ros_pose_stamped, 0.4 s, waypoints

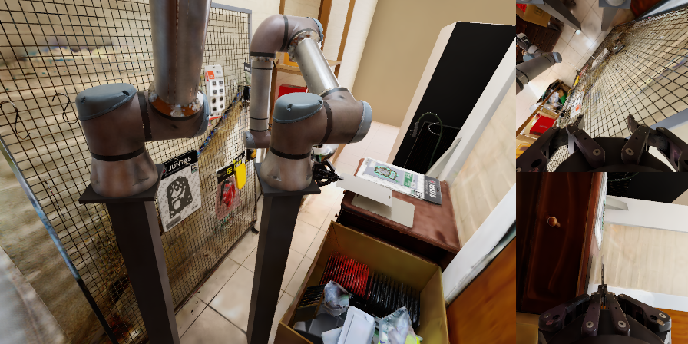R 183 -530 45, -63 -78 -2, 9 -9 99, 5. L 377 153 618, 51 3 -86, -1 100 3, 87. Camera -564 4 563, 83 -20 -53, -18 -98 9
right_pose: {position: {x: 0.1829, y: -0.5305, z: 0.0450}, orientation: {x: 0.685, y: -0.197, z: -0.275, w: 0.646}}
right_gripper: {position: 0.0050}
left_pose: {position: {x: 0.3769, y: 0.1529, z: 0.6176}, orientation: {x: -0.002, y: 0.965, z: 0.016, w: 0.262}}
left_gripper: {position: 0.0875}

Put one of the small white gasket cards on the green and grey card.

right_pose: {position: {x: 0.2276, y: -0.5610, z: 0.0959}, orientation: {x: 0.737, y: -0.017, z: -0.424, w: 0.526}}
right_gripper: {position: 0.0000}
left_gripper: {position: 0.0876}
